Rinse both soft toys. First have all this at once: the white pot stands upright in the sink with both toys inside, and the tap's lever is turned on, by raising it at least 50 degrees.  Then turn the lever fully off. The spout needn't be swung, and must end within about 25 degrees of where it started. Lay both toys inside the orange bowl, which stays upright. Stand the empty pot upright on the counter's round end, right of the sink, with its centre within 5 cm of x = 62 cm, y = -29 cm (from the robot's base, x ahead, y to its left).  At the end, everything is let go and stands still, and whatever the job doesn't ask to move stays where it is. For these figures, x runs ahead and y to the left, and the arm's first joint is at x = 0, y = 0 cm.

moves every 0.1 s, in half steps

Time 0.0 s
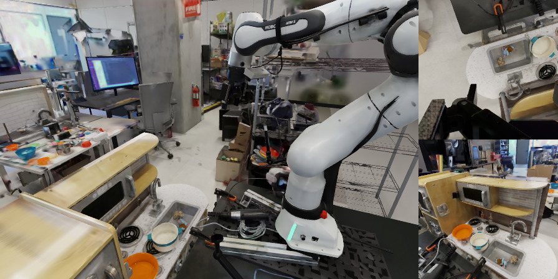C525 R522569468485599504439494421088e614504377

R487528501500498500500
R475554502500496498500
R464578506500494498500
R455590506501492496500
R451594507501492496500
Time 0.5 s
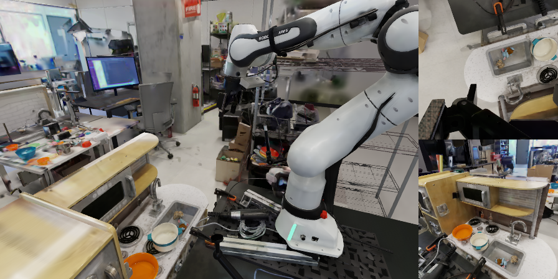C525 R518579468486599504441495420088e611502380

R451592509501492496500
R453590509500492498500
R453590509500492498500
R453590509500490498500
R451590507499490498460
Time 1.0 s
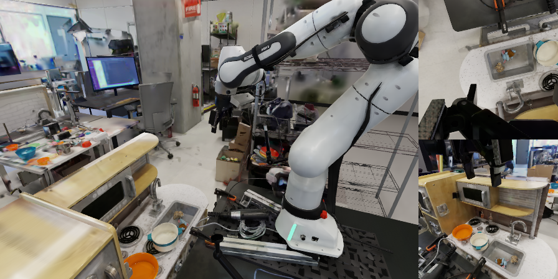C525 R511596469489599504444497417087e602498387

R451592507499490498460
R451592509499492498461
R449592508498492500470
R449592508498492500480
R449592508498492500489
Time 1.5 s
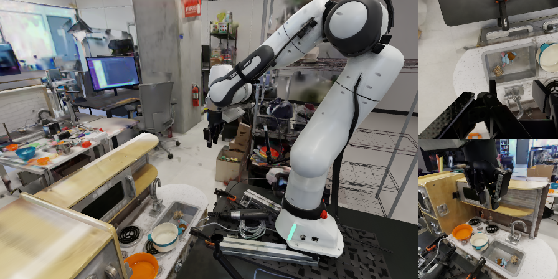C525 R503613469491600503448498415046e589495396

R451594509498492500500
R450594511498492500500
R450592513498492500500
R447592516498492500500
R444592517499492498500
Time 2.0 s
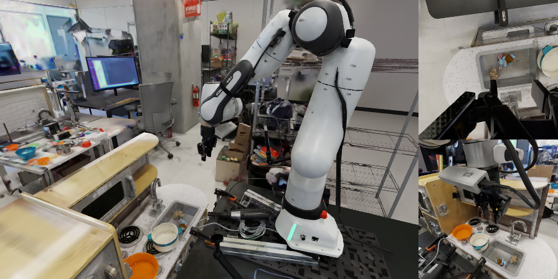C525 R496630469492600502451498413046e573496406

R444592519499492498500
R444594519499492498500
R442594519500492498500
R442594519500492498500
R440596516500492498500
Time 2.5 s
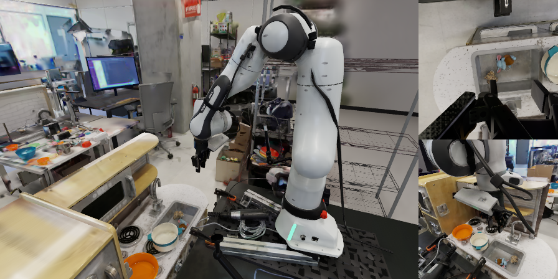C525 R489646470494600501455498411046e555501414

R440596516500492498500
R440598516500492498500
R440598516500492498500
R442598519500492498500
R442598519500492500500
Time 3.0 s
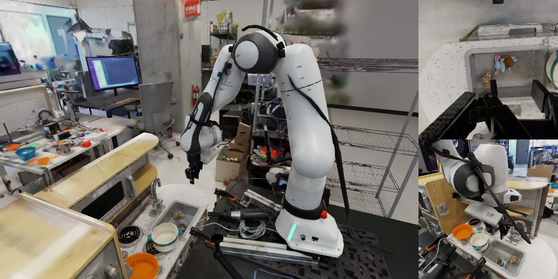C525 R481663471497600501459500409046e539511420

R441598521500492500500
R441598521500492500500
R441598521500494500500
R442600519500494500500
R442600519500494500500
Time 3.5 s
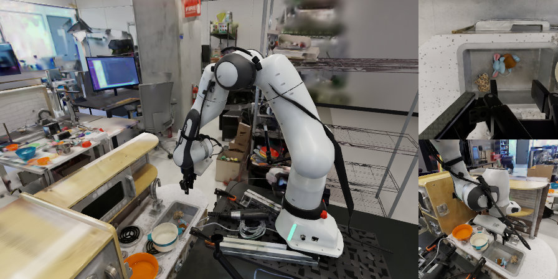C525 R474680472500600501463500407046e526524426

R444594517500494502500
R453572517
R457562516500496502500
R461552515
R464546514500496502500
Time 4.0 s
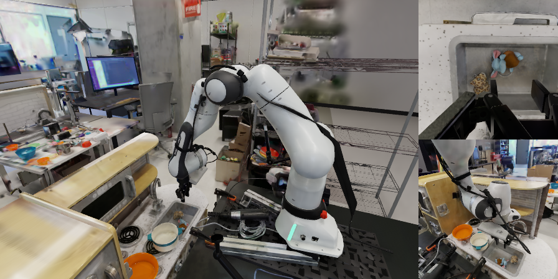C525 R469693473501600500466501406046e519535430

R466540512
R471536509
R473530508
R475526508500496502500
R478522507
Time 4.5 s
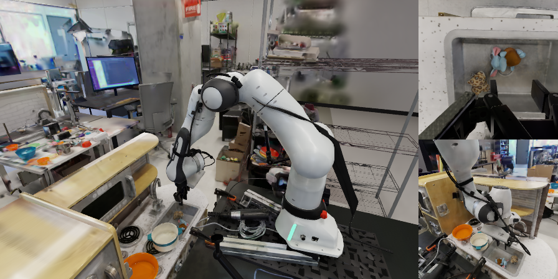C525 R466698473501600500467501406046e516541431

R478520507
R480520507
R482516506
R484510506
R486506505
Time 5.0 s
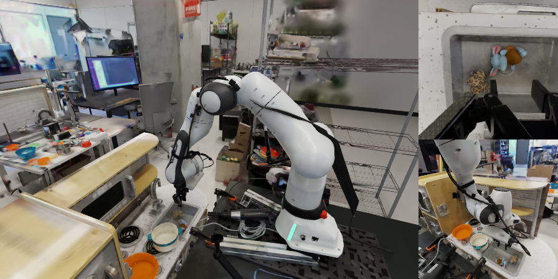C525 R464701474501600500467501406046e515543432

R488502505
R489502503
R489502503
R491502504
R495502503
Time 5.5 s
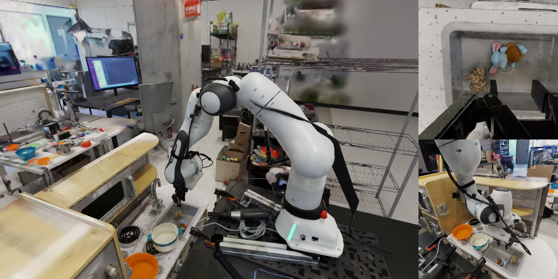C525 R463701474500600501468501405046e515544432

hold
hold
hold
hold
hold
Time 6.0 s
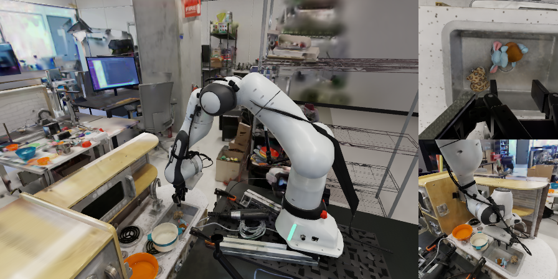C525 R463701475500600500468500405046e515544432

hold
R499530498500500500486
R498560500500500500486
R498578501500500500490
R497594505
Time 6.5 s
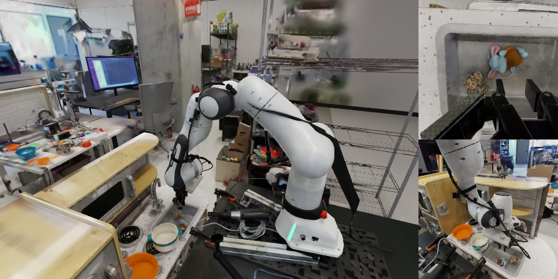C525 R464707474501600499468500405032e513549433

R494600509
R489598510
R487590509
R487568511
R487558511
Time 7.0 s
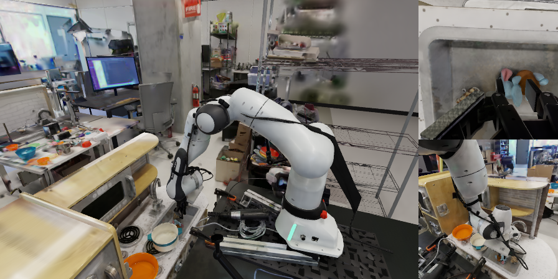C525 R464723473502600499468499405032e511563436

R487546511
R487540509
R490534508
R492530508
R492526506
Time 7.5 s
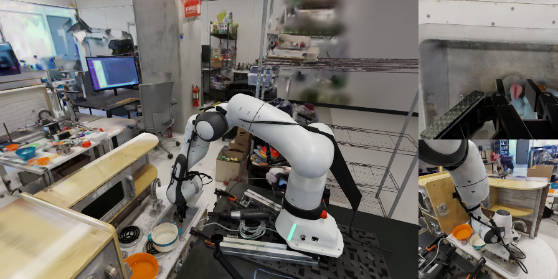C525 R464730474501600499468499405032e510569437

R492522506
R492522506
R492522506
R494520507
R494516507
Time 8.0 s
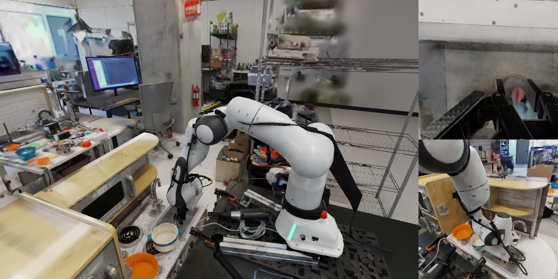C525 R463733474501600499468499405032e510573437

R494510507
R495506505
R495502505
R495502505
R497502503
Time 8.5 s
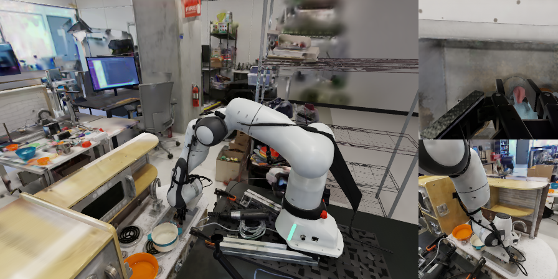C525 R463734474500600500468500405032e510574437

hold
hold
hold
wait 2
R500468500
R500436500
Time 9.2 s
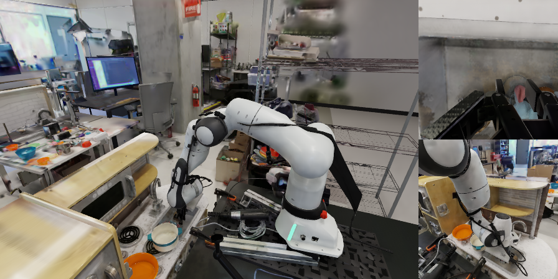C525 R462734475499600500468500405032e510573437

R499406498
R500382492
R497368479497500495514
R493362468498500493514
R488362456496500493511
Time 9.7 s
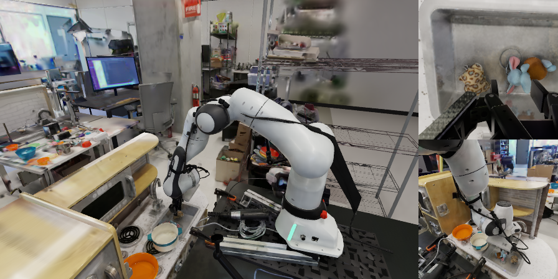C525 R456717476496600501468500405045e511561435

R484364449496500491500
R500398459498500491500
R516432469498500489500
R531464481500500490500
R537482491500500490500
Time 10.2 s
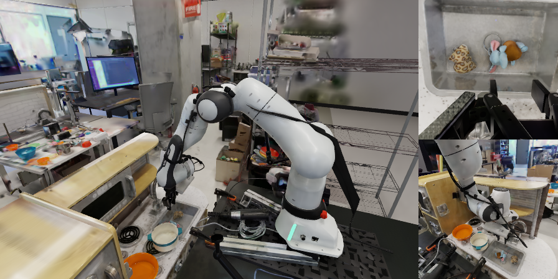C525 R450704471496600500469499405046e512550431

R535486492500500490500
R530484495500500492500
R522482493499500494500
R512482493
R506488493
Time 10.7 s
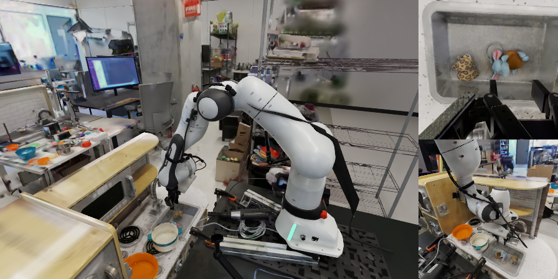C525 R454702471500600500468500405046e512548430

R503494497
hold
R500504502
R497506503
R497506503
R495506503
R495506503
R495506503
R495506503
R495506503
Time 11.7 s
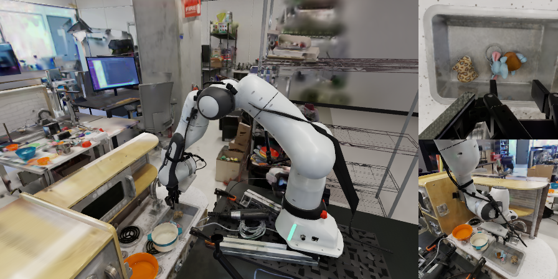C525 R455701470500600500468500405046e512547429

R489534503504498507486
R483564504508494516486
R479580503509492521489
R477596501509490521500
R474600504507492520500
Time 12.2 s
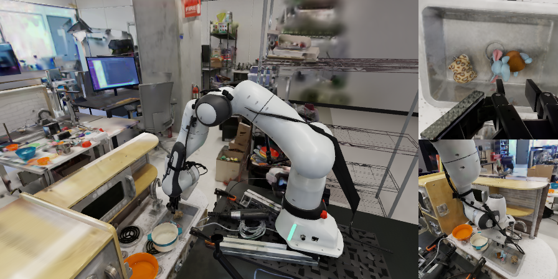C525 R454711470494600504471502404032e511554431

R471596509504494515500
R470588511503496511500
R470566513502496509500
R470556513502496509500
R472546512502496509500
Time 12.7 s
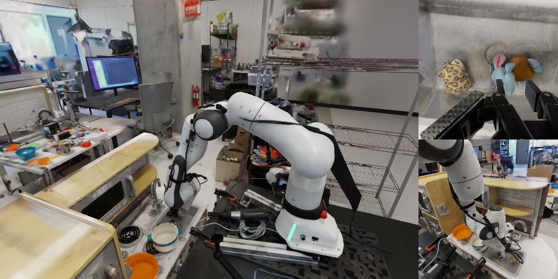C525 R453725470491599506472503404032e509567433

R475542510500498508500
R480536507500498508500
R482532506501498506500
R482528506501498506500
R482524506501498506500
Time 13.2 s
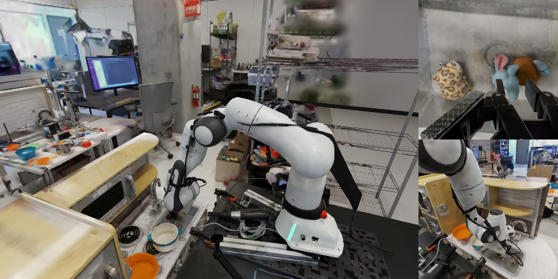C525 R451730471490599506472503404032e508573434

R485524504501498506500
R485524504501498506500
R487522503501498506500
R487516503501498506500
R487512503
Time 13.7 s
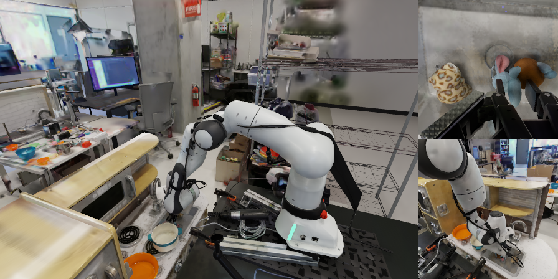C525 R451733471490599506472503404032e508576434

R487506503
R487504503
R489504503
R489504502
R491504502
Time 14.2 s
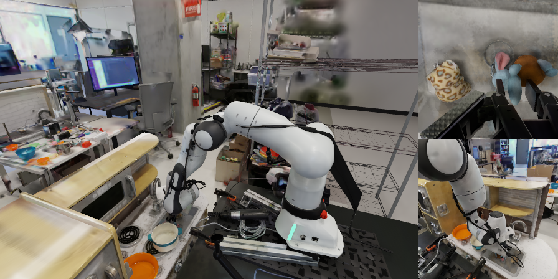C525 R450734471489599506472503404032e508577434

R496504501
R498502501
hold
hold
hold
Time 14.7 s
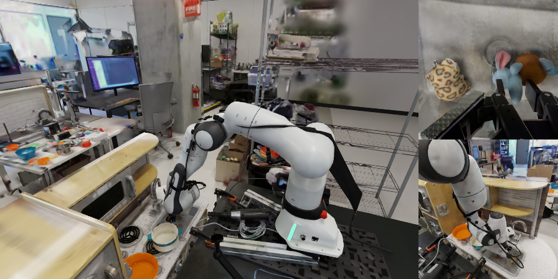C525 R449734472487599506473502404032e509578435

hold
hold
R500500500500500498468
R500500500500500498468
R502500500500500498472
R502500499500500498481
